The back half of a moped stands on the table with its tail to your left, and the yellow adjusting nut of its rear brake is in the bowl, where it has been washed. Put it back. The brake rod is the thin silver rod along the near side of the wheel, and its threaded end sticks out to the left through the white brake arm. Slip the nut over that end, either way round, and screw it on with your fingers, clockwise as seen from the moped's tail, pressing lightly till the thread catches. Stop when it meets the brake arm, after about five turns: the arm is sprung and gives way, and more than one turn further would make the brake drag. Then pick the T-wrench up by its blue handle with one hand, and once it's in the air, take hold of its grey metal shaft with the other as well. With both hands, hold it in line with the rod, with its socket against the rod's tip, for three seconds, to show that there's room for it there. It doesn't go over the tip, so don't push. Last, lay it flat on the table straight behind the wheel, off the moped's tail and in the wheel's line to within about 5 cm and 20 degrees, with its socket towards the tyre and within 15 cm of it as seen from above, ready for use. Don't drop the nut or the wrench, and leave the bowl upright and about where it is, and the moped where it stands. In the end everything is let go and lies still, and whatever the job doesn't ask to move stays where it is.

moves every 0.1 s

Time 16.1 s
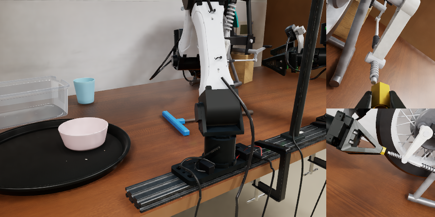C518 R585538498416508554551479583095 L549546523569512571565448445015

L499502505499497500500
L497501504499497500500
L497500504499497500500
L497501503499497500500
L497501503499497500500
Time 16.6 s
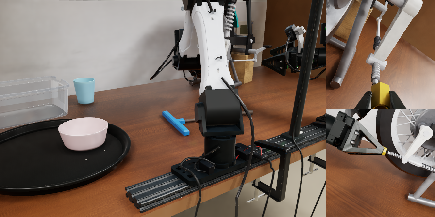C518 R585538498416508554551479583095 L549546524569512572566448446015

L498501502
L499501502
hold
hold
hold
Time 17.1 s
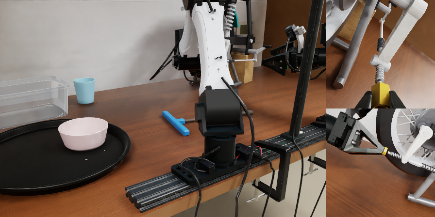C518 R585538498416508554551479583095 L548546525567513573567448447015

hold
L501501501
L503501503
L503502503
L504502503
L503502503
L503502504
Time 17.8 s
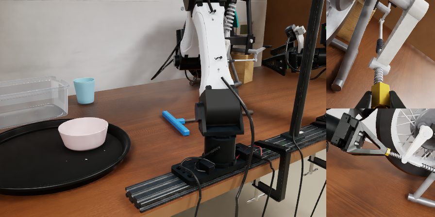C518 R585538498416508554551479583095 L550546526567513573567448447015

L503502504
L503502504
L503502504
L504501505
L505501505
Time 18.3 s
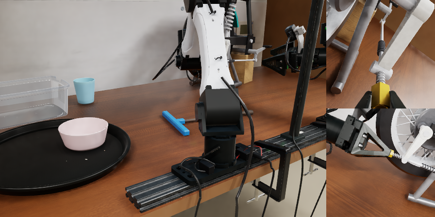C518 R585538498416508554551479583095 L551546528567513573567448448015

L505501505
L503501503516503517490
L502501502532506534490
L503501502545508548490
L503501502552509556490
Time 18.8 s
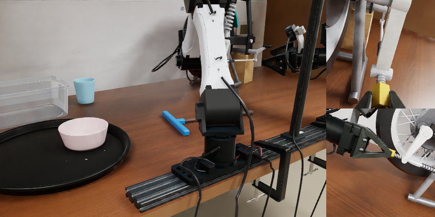C518 R585538498416508554551479583095 L551547528567513573574485435015

L503501502555510559490
L504501502557510561490
L504501502557511562490
L504501501558511562490
L504500501558511562490
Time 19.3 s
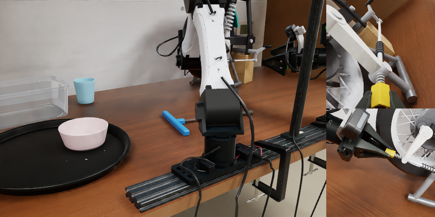C518 R585538498416508554551479583095 L551546529567513573543574448015

L505501501558511562490
L504501501558511562490
L505502501558511562490
L505502501542508545490
L505502500526505528490
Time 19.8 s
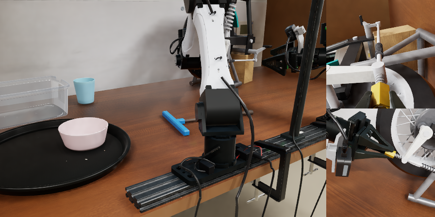C518 R585538498416508554551479583095 L551546529567513574477597504015

L505503500513503514490
L505503500506502507490
L505503500503502504490
L505503500502501502490
L504503500
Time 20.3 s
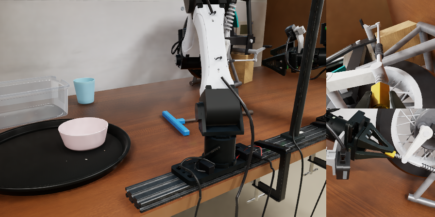C518 R585538498416508554551479583095 L551546529567513573468594513015

L504503500
L504503500
L504503500
L504503500
L504503500
L504503500
L504502500499501500517
L503501500499501500517
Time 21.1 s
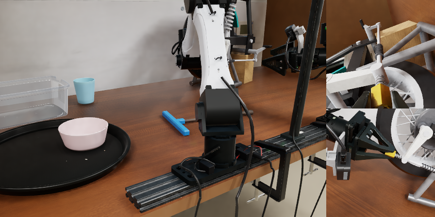C518 R585538498416508554551479583095 L552546529567513573467594514024

L503501500483498483512
L495500500467494465500
L492499500454491451500
L492499500447490444500
L492498500444489441500
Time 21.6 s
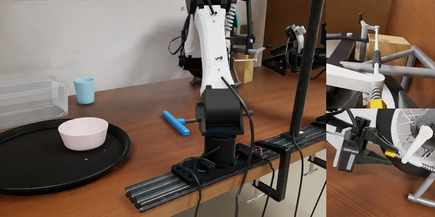C518 R585538498416508554551479583095 L554547529568513572510596473030

L491498500442489439500
L491498500441489438500
L492498500441489438500
L492498500441488438500
L492498500441488438500
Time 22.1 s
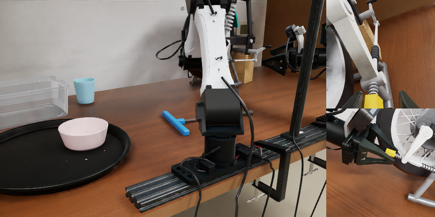C518 R585538498416508554551479583095 L554547529568513572567530432030

L492498500441489437500
L492498499441489437500
L492498499473494471478
L492498500505500506478
L493498499531505533489
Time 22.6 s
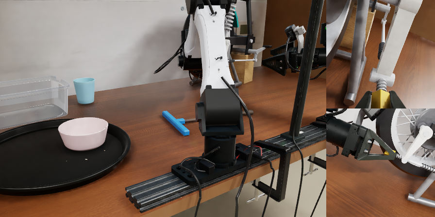C518 R585538498416508554551479583095 L553547530566514574575475438015

L496497497545509547494
L496497497551510554494
L496497497554511558494
L497497496556512560490
L497497496556512560490
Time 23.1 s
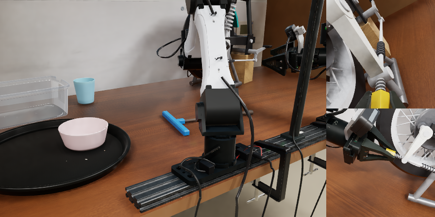C518 R585538498416508554551479583095 L552547531565514575554561442015

L498497495556512561490
L498498495556513561490
L498498494556513561490
L498499494556513561490
L498499493524507526517
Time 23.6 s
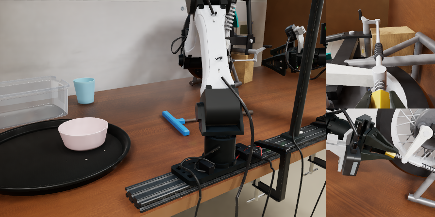C518 R585538498416508554551479583095 L552546531565513575485599496016

L498500493492502491517
L497500493467497464512
L497500493454495450500
L496500494447493443500
L496500494444492439500
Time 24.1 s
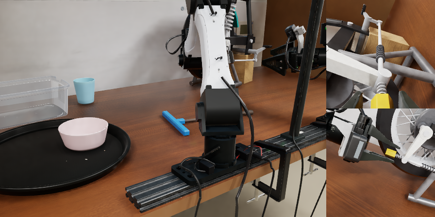C518 R585538498416508554551479583095 L553546531566513574525589463030

L495500494442492437500
L495501494441492436500
L495501494441492436500
L495501494441491436500
L495501494441491437500
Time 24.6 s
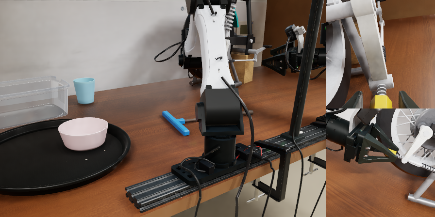C518 R585538498416508554551479583095 L553546531566513574573510433030

L494501494441491437500
L495501494457494454500
L495501494472497471500
L495501494485499484500
L495501494492500491500
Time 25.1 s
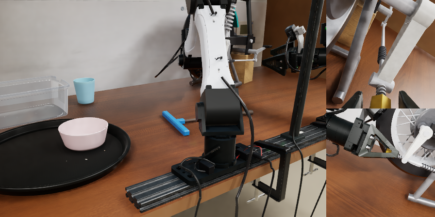C518 R585538498416508554551479583095 L553546531566513574569452446030

L495501494495500495500
L495501494496501497500
L495501494
L496501495
L496499497
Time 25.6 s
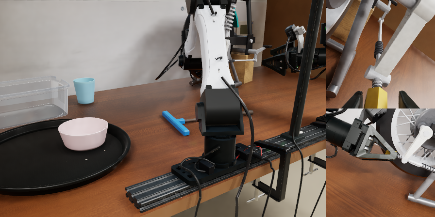C518 R585538498416508554551479583095 L554547529568514572566447447030

L495497499
L495496500
L496495500
L498495500
L500495500
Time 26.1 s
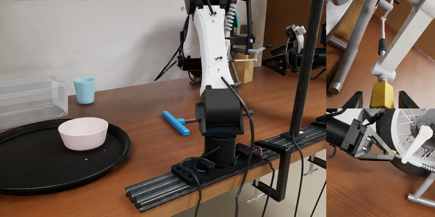C518 R585538498416508554551479583095 L553548529568514572567446448030

L500494500
L500494500
L500495500
L500497500
hold
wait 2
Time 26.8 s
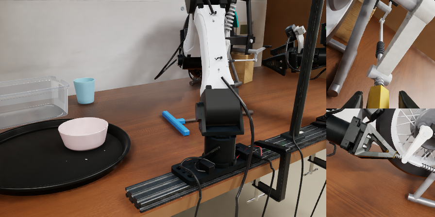C518 R585538498416508554551479583095 L553547529568514572567447448030

L500500500517502517478
L500500500533505534478
L500499501545507547490
L501499500552510555493
L502498500555511558493
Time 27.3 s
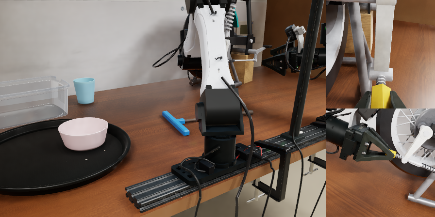C518 R585538498416508554551479583095 L552547530566515574574504433016

L502498499557512560493
L503498499557512560490
L504498498557513561490
L504498498557514561490
L504498497556514561490
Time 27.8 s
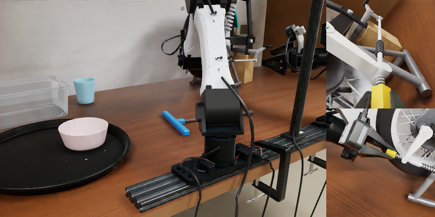C518 R585538498416508554551479583095 L551547530564514575528587459016

L505499497556514561490
L505500496556514561490
L505501496524509526516
L505501496493503492516
L504502496467498464511
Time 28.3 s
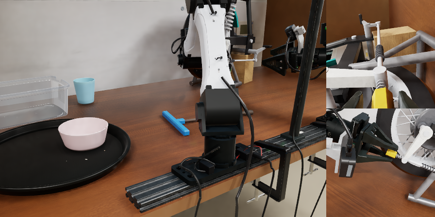C518 R585538498416508554551479583095 L552546530566513574487599494030

L502502498454494450500
L501502498447493442500
L500502499444492439500
L500502499442491437500
L500502499441491437500
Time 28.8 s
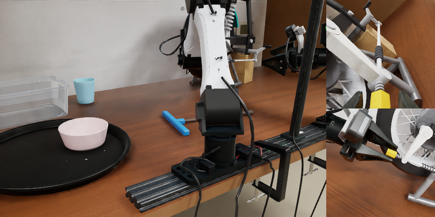C518 R585538498416508554551479583095 L553546530567513573550565443030

L500502499441491437500
L500502499441490437500
L500502499441490437500
L500502499441490437500
L500501500473496471478
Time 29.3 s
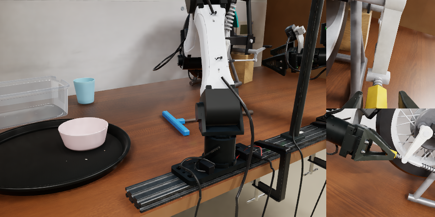C518 R585538498416508554551479583095 L553547529567514573574473438024

L500500500505501505478
L500500500531506532490
L502499499544509547493
L502500499551511554493
L502499499554511558493
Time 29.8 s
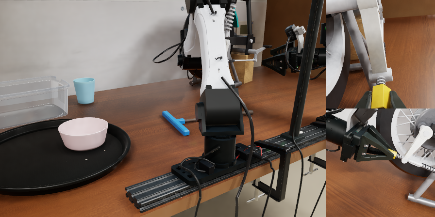C518 R585538498416508554551479583095 L552547530566514574570525433016

L503499499555512560490
L503499499556513560490
L503499498556513561490
L504500498556513561490
L504500498556513561490
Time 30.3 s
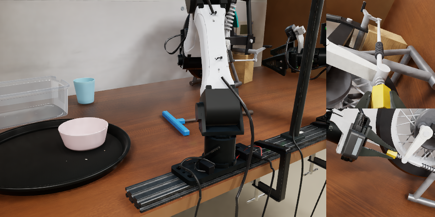C518 R585538498416508554551479583095 L552546530565514575513595471016

L504500498556513561490
L504501497524508526516
L504501497493502491516
L503502497467497464511
L501502498454494450500
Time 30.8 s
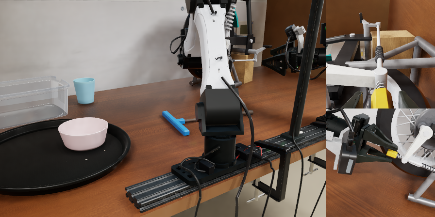C518 R585538498416508554551479583095 L552546530566513574498599484030

L501502499447492443500
L501502499444492439500
L500502499442491437500
L500502499441491437500
L500503499441491437500
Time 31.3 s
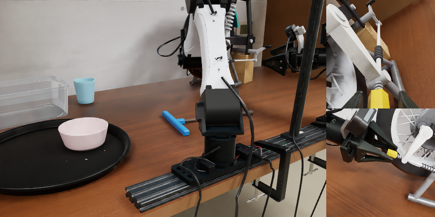C518 R585538498416508554551479583095 L553546529567513573560549436030

L500502500441490437500
L500502500441490437500
L499502500441490437500
L499502500457493453500
L499502499472496471500
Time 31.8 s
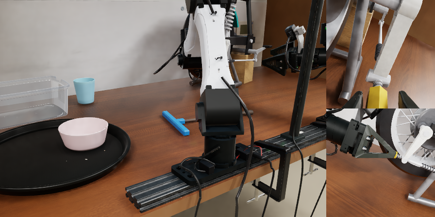C518 R585538498416508554551479583095 L553546529567513573571460442030

L499502500485498485500
L500502500492499492500
L500501500496500495500
L500501500497500496500
hold
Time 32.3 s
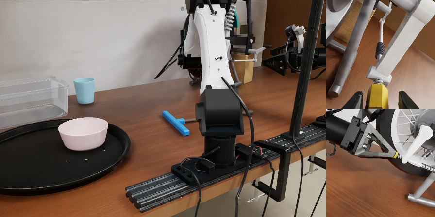C518 R585538498416508554551479583095 L553546529567514573567448448030

hold
hold
hold
hold
hold
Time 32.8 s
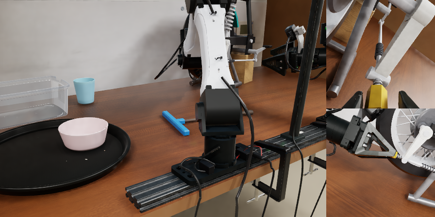C518 R585538498416508554551479583095 L553546529568513573567447448030

L500502500
L500502500516503518478
L500502500532505535478
L501501500545508549490
L503501499552510556493
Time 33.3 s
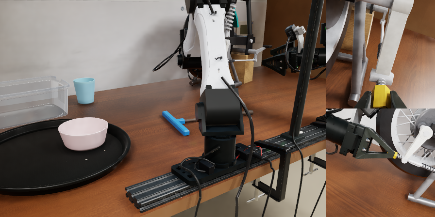C518 R585538498416508554551479583095 L552546529566514574575485435016

L503501499555511559493
L503501499556511561493
L503501499557511562490
L503501499557512562490
L503501499557512562490
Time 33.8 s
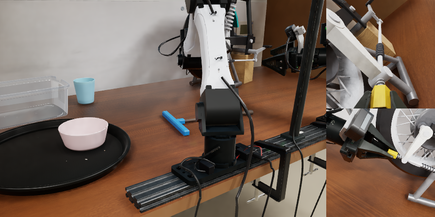C518 R585538498416508554551479583095 L552546530566514574542575449016

L503501499557512562490
L503501499557512562490
L503501499557512562490
L503501499525507527515
L503501498494501493515
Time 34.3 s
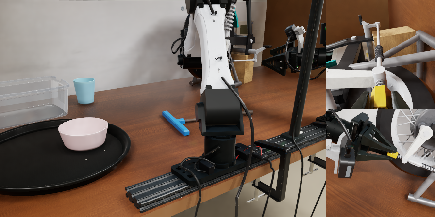C518 R585538498416508554551479583095 L552546530566513574483598498024

L502501499468497465511
L501502500455494451500
L501502500448492444500
L501503500444491441500
L501504500442491440500
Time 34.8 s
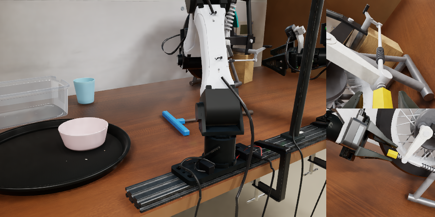C518 R585538498416508554551479583095 L553545529567512573539578451030

L501504500442491439500
L501504500441491438500
L501504500441491438500
L501504500441491438500
L500504500441491438500
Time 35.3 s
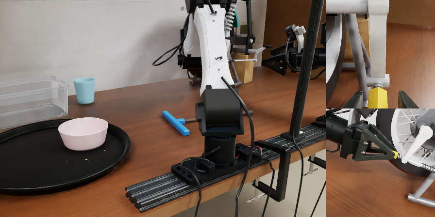C518 R585538498416508554551479583095 L553545529567512573574489434030

L500504500473496472478
L501504500504501506478
L502504500530506534490
L504504499543509548493
L503504499550510556493
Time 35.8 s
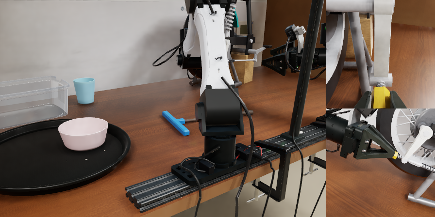C518 R585538498416508554551479583095 L552546530567513574573506432016

L503504500554510559493
L503504500555510561490
L503504500556510561490
L502504500556510562490
L502504501556510562490
